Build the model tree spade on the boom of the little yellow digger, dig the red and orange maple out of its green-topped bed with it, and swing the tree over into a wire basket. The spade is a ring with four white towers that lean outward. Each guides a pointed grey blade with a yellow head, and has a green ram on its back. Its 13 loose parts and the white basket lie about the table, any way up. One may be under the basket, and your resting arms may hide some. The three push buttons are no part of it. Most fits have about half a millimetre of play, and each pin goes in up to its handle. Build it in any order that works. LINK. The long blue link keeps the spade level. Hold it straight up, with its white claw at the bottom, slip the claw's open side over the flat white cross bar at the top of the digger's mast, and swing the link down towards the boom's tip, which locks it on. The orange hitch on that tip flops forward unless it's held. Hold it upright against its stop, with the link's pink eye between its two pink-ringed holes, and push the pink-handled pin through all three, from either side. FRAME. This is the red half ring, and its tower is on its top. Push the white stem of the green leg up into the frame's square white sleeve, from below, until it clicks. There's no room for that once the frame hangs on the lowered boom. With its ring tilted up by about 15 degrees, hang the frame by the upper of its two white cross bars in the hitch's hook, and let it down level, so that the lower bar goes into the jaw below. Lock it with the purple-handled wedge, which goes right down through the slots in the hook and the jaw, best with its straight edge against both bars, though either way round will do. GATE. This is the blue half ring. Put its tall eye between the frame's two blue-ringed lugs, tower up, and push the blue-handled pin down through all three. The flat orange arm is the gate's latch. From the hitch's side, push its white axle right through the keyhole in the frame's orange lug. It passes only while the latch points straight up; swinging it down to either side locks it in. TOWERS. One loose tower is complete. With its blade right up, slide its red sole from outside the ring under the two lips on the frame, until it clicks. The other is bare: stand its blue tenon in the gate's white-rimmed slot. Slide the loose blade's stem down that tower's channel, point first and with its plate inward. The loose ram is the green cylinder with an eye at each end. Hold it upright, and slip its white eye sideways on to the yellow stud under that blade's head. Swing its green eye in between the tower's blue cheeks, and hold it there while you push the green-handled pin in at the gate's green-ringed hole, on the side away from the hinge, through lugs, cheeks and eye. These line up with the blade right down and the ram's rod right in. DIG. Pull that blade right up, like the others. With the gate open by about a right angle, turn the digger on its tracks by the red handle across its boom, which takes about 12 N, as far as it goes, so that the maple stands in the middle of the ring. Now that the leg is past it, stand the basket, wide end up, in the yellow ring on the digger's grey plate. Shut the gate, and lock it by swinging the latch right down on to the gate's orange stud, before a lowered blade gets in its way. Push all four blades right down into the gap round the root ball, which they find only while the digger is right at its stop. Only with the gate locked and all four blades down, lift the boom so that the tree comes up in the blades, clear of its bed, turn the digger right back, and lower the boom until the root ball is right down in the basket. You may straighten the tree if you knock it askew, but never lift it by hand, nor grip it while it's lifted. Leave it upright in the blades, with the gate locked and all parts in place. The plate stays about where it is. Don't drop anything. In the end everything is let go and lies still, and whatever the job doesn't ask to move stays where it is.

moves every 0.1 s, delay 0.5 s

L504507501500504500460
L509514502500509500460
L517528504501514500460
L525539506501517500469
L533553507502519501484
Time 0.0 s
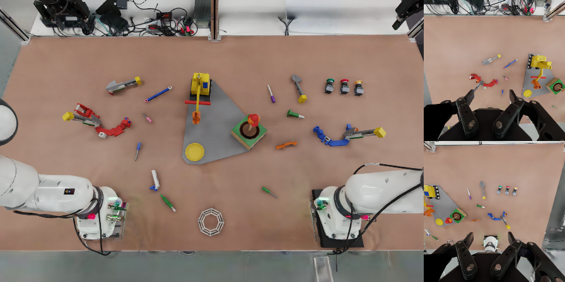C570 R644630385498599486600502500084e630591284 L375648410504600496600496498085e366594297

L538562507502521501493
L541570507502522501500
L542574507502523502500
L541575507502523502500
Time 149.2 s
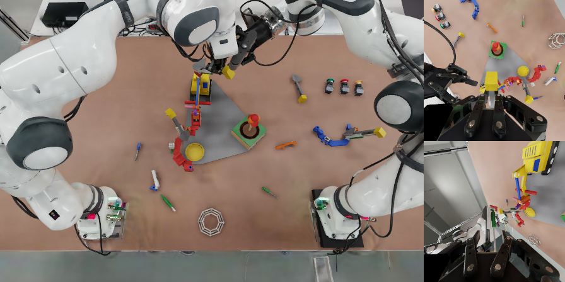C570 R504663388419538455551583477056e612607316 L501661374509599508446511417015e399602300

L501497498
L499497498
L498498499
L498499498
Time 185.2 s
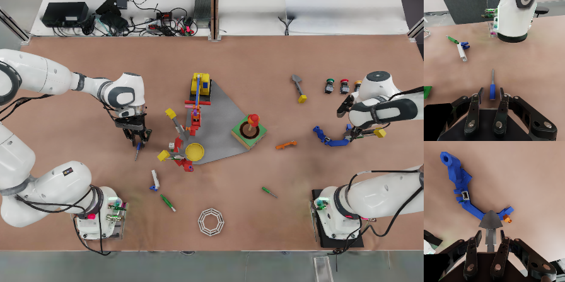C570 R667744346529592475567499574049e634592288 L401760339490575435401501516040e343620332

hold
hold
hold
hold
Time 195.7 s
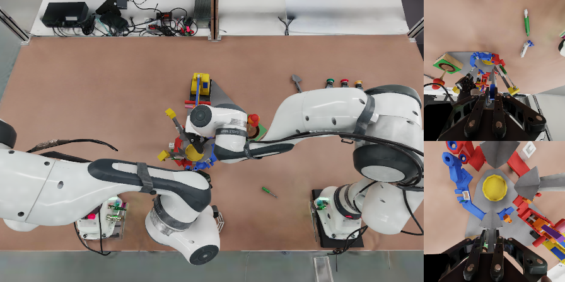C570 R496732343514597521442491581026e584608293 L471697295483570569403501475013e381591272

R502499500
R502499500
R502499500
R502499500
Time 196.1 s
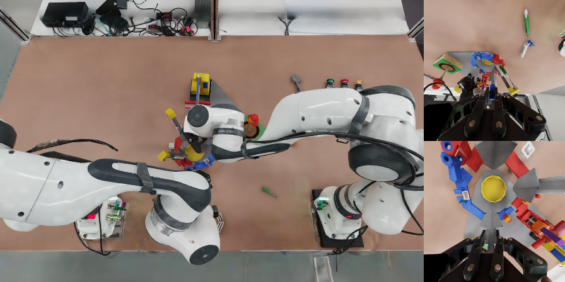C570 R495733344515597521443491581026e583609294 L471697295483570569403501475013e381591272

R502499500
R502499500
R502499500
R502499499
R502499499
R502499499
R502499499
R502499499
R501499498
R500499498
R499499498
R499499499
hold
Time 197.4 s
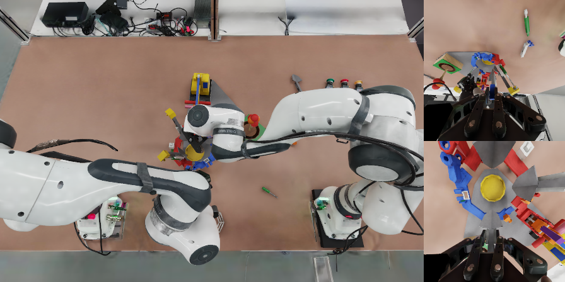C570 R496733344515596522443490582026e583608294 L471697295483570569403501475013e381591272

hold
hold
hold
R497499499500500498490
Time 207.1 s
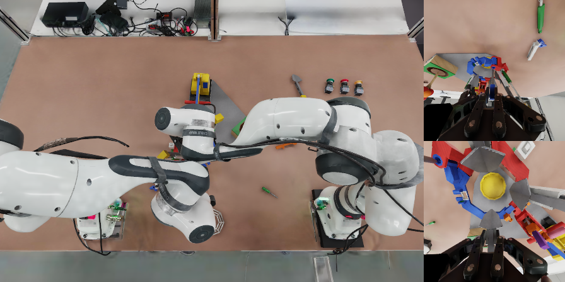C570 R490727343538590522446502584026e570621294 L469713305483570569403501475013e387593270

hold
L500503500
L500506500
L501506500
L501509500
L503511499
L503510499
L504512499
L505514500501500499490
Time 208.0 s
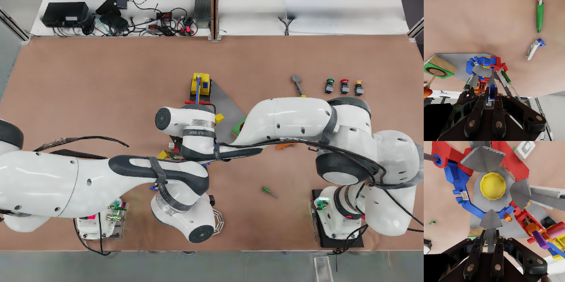C570 R490727343538590522446502584026e570621294 L468714305482570569403501475013e387593270

L505514500
L505513500
L505513500
L505513500
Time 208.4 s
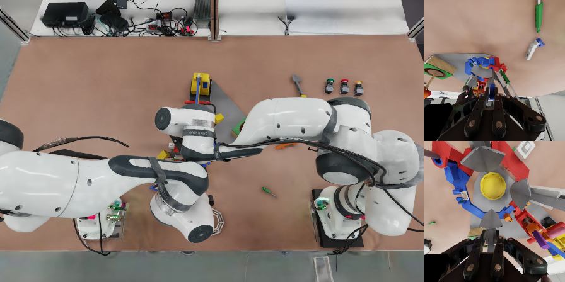C570 R490727343538590522446502584026e570621294 L467714305482570569403500475013e387593270

L505513500
L505513500
L505513500
L505512500
L505512500
L505511500
L505509500
L505507500
L505506499
L505504499
L505502499
L505501499
L505500499
L505501499
L505503499
L505503499
L505503499
L505503499
L505503499
L505503499
L505503499
L505503499
L505503499
L505501499
L505500498500499498490
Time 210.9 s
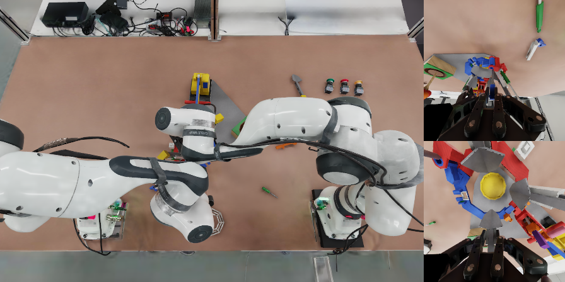C570 R490727343538590522446502584027e570621294 L467714305483570569403501475013e387593269

L505498498
L505496498499499498490
L505496498
L505497498
L505497498
L504497498
L504497498
L503498498
L501499498
hold
L499501498
L498501499
L498501499
L498502499
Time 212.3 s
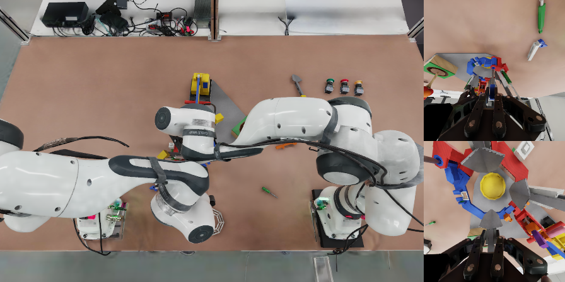C570 R490727343538590522446502584027e570621294 L469713305484570569403502475013e387593270

L498502499
L498502499
L498502499
L498502499
L498501499
L499501499
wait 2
L500502500
L500503500
L500504500
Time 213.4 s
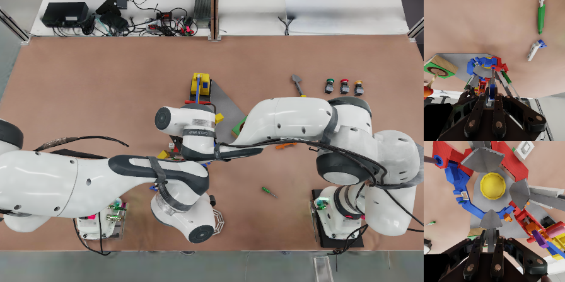C570 R490727343538590522446502584027e570621294 L469714304483571569403502474013e387593270

L500504500
L501504500
L501505501
L502504501
L502503501
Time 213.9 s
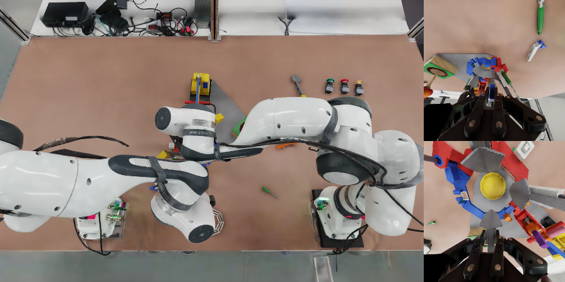C570 R490727343538590522446502584027e570621294 L468714304483571568403502474013e387593270

L502503501
L502502501
L502502501
L502502501
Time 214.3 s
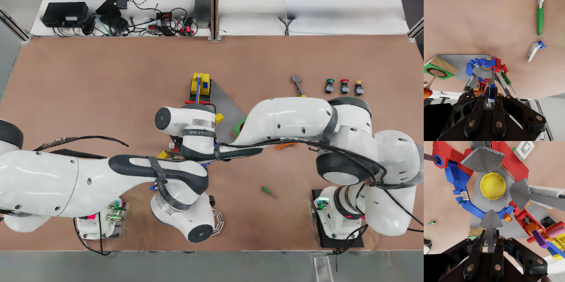C570 R490727343538590522446502584027e570621294 L468715304483571568403502474013e387593270

L502502501
L502502501
L502501501
L502500500
L502499500
L502498500
L502498500
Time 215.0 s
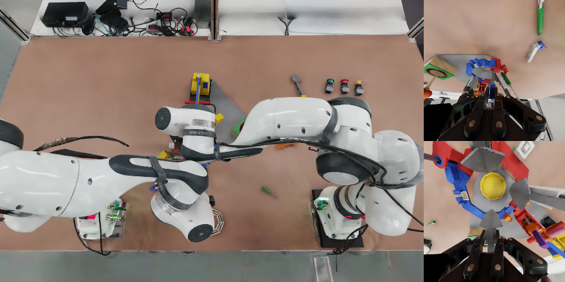C570 R490727343538590522446502584027e570621294 L468715304483571568403502474013e387593269

L501498500
hold
hold
hold
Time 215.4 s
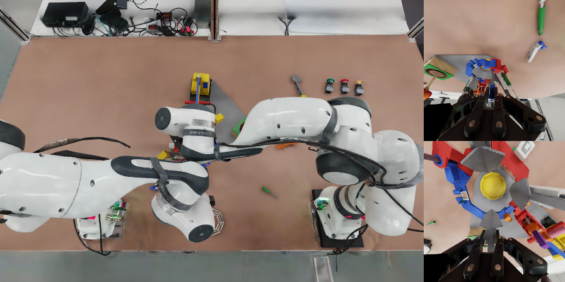C570 R490727343538590522446502584027e570621294 L468716304483571568403502474013e388593269

L499501500
L499503500
L499505500
L499507500
L499508500
L500509499
L500508500
L500506500
L500505500
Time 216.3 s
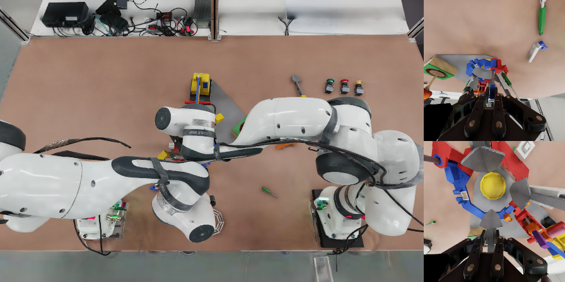C570 R490727343538590522446502584027e570621294 L468716305483571569403502474013e388593268

L500504500
L500504500
L500504500
L500504500
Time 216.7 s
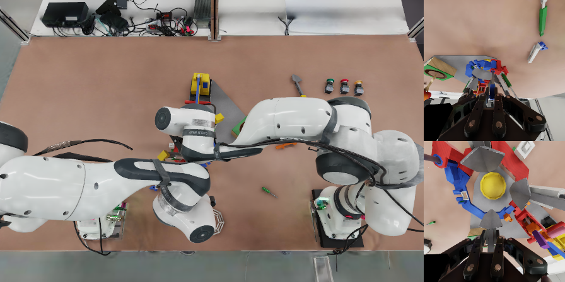C570 R490727343538590522446502584027e570621294 L468717304483570569403502474013e389593268

L500504500
L500503500
L500503500
L500502500
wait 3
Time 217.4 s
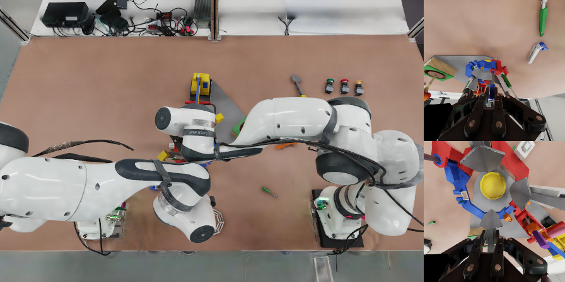C570 R490727343538590522446502584027e570621294 L468718304483570569403502474013e390594267

hold
L500505500
L500510500
L500514500
L500518500
L500519500
L500516500
L500509500
L500507500
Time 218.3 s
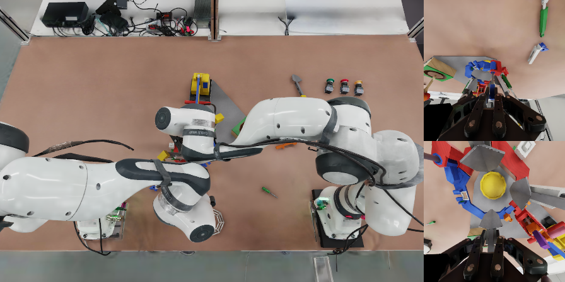C570 R490727343539590522446502584026e570621294 L468719304483571568403502474013e391594267

L500505501
L500505501
L500505501
L500507501
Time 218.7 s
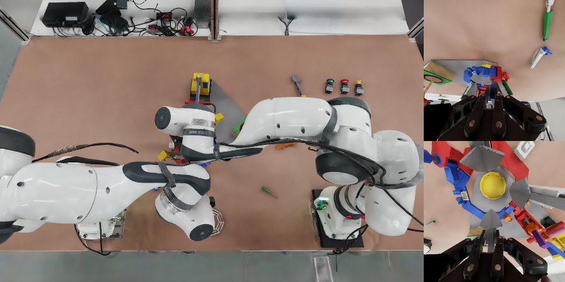C570 R490727344538590522446502584026e570621294 L468726304484571568403502474013e394595265

L500506500e505503490
L500504500e503503491
hold
hold
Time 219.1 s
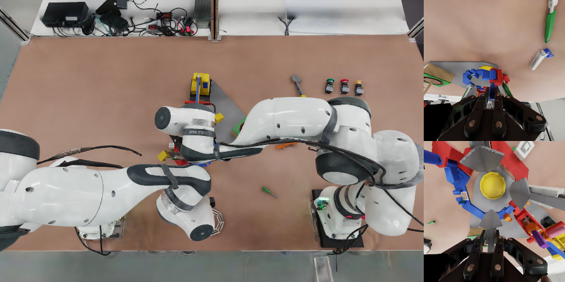C570 R490727344538590522446502584027e570621294 L469728304484571568403502474013e395596263

hold
hold
hold
hold
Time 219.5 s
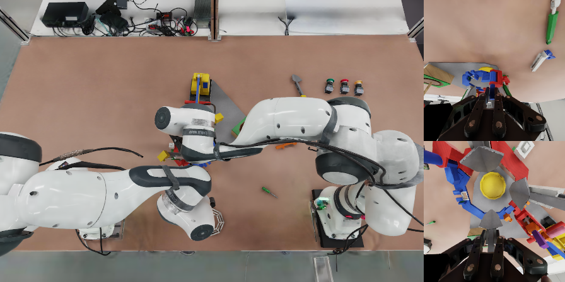C570 R490727343538590522446502584027e570621294 L469729304484571568403503474013e396596262

hold
R498500500500499500490 L500501500
R496500502500497500490 L499499500500500500490
R494500503500495500490
R492500504500494501490
R490500505500492501490 L499499500500500500514
R488500505500491500490 L499500500500500500514
R488500506500491500490 L499500500500500500514
R489501506500491500490 L498499501501500501505
R491502505500492499490 L497497500
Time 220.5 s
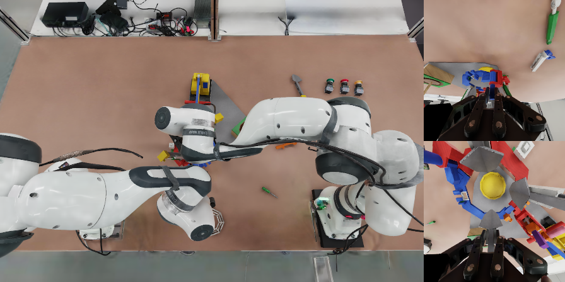C570 R490727344538590523446502584027e570621294 L469729304484571568404503474013e396596262

R493502504500493499490 L498497499
R495502503500494499490 L498497499
R495501503500495499490 L498497500
R496501502500495499490 L498497501
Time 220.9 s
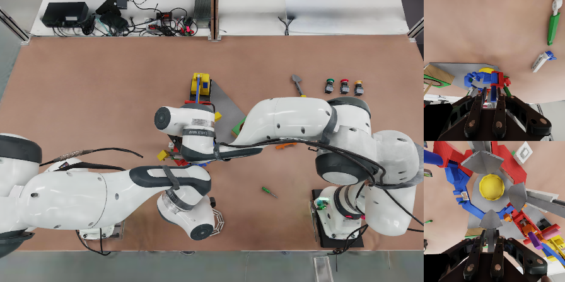C570 R488727345536590524442501581027e570621294 L469730305484572568404503474027e397597262

R496501502500496498490 L498497501
R496501502500496499490 L499498501
R496502502500497499490
R496502502
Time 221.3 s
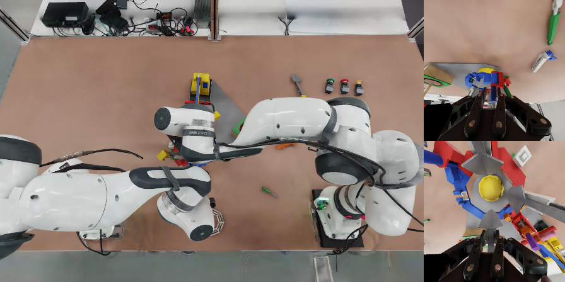C570 R487727345535590525440501580027e570621294 L469730304484571568403503474027e397597261

R496502502
R496502502
R496502502
R496502502
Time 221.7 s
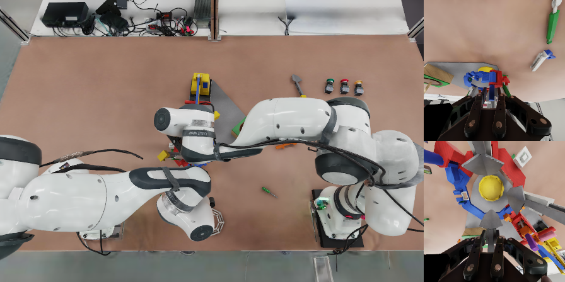C570 R487727345535590526439501579027e569622294 L468729304483571569404503474027e396597261

R497502502
R497502502
R497502502
R497502502
R497502502
R497502502
R498501501500499499490
R500500499500500500490
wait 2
R500500499500500500514
R500500499500500500511
R500500499500500500511
R501500500500500500506
R504500505
R505500508
R505500508
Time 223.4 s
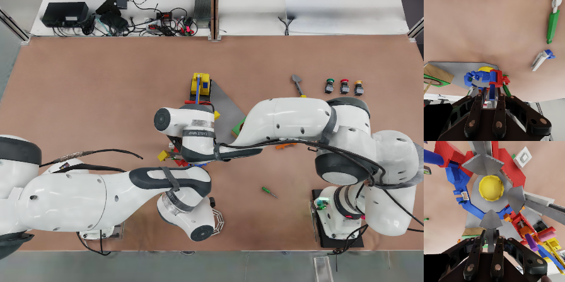C570 R486727345535590526439501579031e569622294 L468729304483571569403503474027e396597261

R505500507
R504500504
R502500502
hold
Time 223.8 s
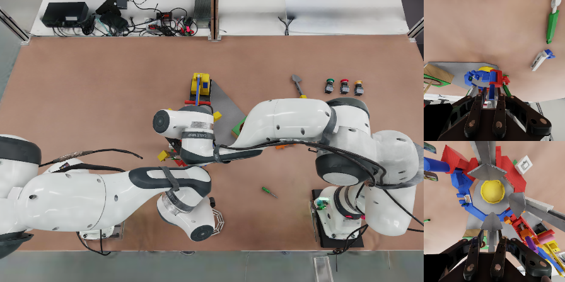C570 R485727343534591525438501578038e569621294 L468729304483571569403503474027e396597261

hold
hold
hold
hold
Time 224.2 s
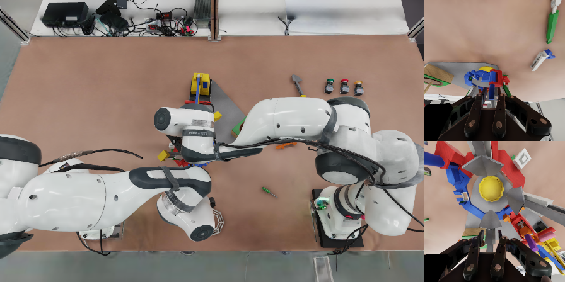C570 R486727345535590525439501579038e570622295 L468729304483571569403503474027e396596261

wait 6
R498492497 L501495494
R495485495 L503489488
R491474493 L504482483
R488465491 L507477480
R488451493500503501514 L508476484499500499500
R489442496500504502514 L507478488
R493434500500507503514 L505479493499500499513
R497430501499510504500 L504480497498500499513
R509437505499514506500 L504480497498500499512
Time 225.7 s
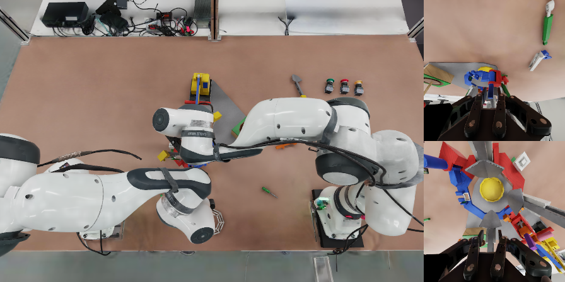C570 R485724344535590526439501579038e570621294 L468726301483571568404502474027e395596262

R518446508498516508500 L504480498498500498500
R538462517498521511500 L503473501496500498500
R556474524498525512500 L503466505494500497500
R573484530499528514500 L502458510491500497500
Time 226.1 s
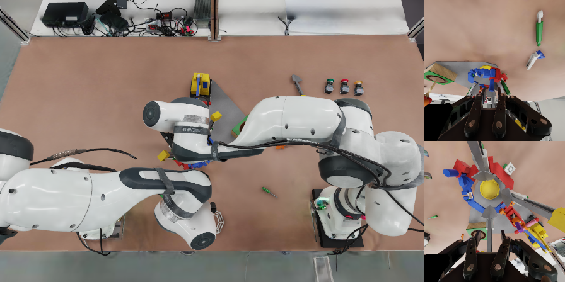C570 R483707344535590527442498581052e571619292 L469721299483572567404502474039e391594265

R582489532499530516500 L500452514489500496500
R587490530500531517500 L495447520485499494500
R589490527500532517500 L491445524482499493500e436504571
R588491525501532518500 L480448532476500490500e417516586
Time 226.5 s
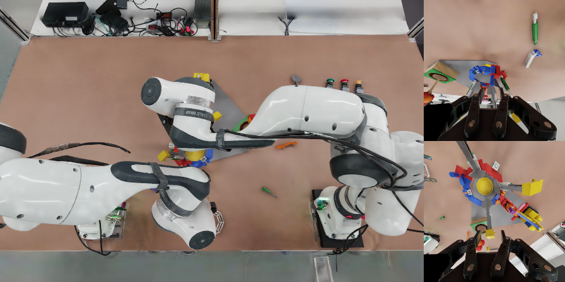C570 R488693349532592523458492590052e578612292 L469715298484574565404502474040e386593270

R585493523501532518500 L470451538470501489500
R584498522502532519500 L456465544464501486500
R582503521502532519500 L444479548459501483500
R581511520502532519500 L435502545456501482500e374589572
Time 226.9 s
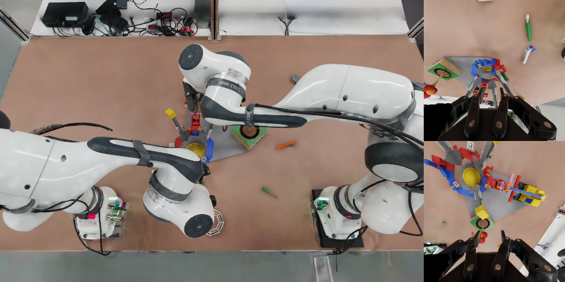C570 R511690363526595516489486598052e594601291 L469701303486582555404502472040e373592283

R580517518502532519500 L432518537454501481500e382601554
R578523516502532519500 L436535525454501481500
R577527514503532519500 L442544517455501481500
R575529514503532519500 L450553508458501482500
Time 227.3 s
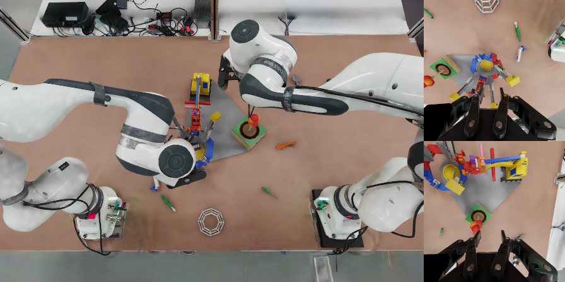C570 R534689372517598513518484597052e609594286 L461689314491594531404500471040e352598302

R574530514503532519500 L455558504460500484500
R574529514503532518500 L463563496463500486500
R573528516504532518500 L469567491466500488500
R573528517504532518500 L482545493477500492500
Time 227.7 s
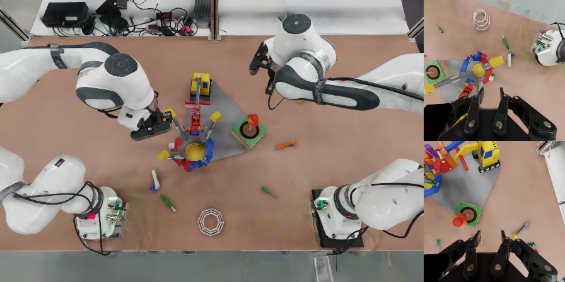C570 R561696381506599513553486584052e621591280 L437696332508598481405501469040e318625317

R572528519505532518500 L494523496487500496500
R568536520505531517500 L501504500496500500500
R563545522505530515500 L502496503
R551557522504526512500 L500497503502501504500
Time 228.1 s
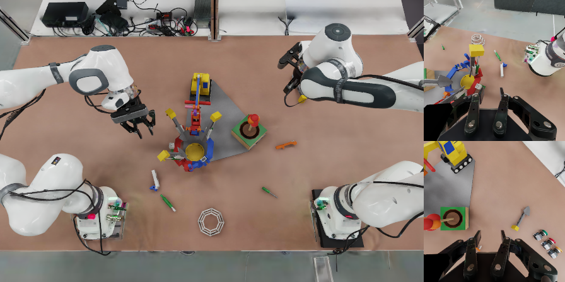C570 R585707386496599515577494563052e628590277 L423716333521580444405503469040e302648318

R540563522503522509500 L499498503502501505500
R526551519502515504500 L498500503501500505500
R518546520502512502500 L498502503501499505500
R513541522503511502500 L497503502501499504500
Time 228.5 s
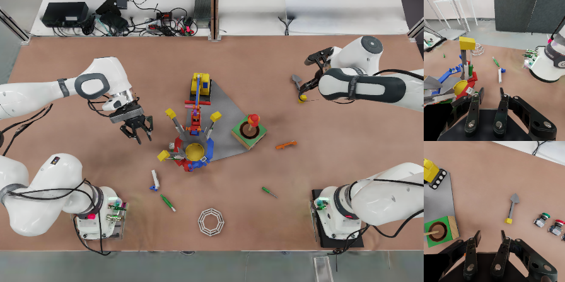C570 R603716390485597521592505539052e630590280 L421722331527570434405506468040e299658318

R511533521504510502500 L497502501501499503500
R513528520503508501500 L498501501
R513518517502506500500
R512508515502504500500
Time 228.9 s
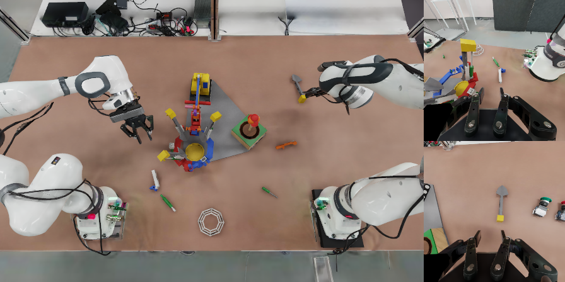C570 R615734392480595526597516518052e623594293 L422721331525572435405505469040e300656319

R510500513503503500500
R507497511503503500500 L502500499
R507496509503502501500 L502500499
R507496508503502500500 L502500499
